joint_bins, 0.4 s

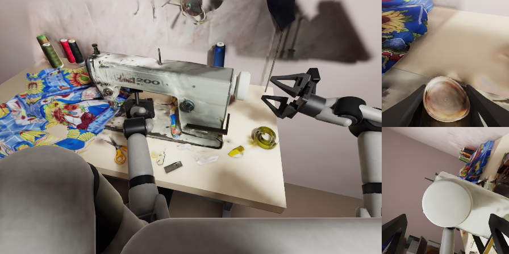R joints 4 27 24 -113 111 72 -7, 509 -168 183, 48 87 10, 36 -9 -93, 89. L joints 6 -9 11 -108 -14 32 -13, 665 246 15, 94 5 -35, 6 -100 0, 44. Torso joints 526. Base. Camera 62 57 494, 70 0 -72, 0 -100 0

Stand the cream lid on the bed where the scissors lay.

128 128 128 128 128 128 128 253 149 132 123 100 129 135 126 168 128 128 128 128
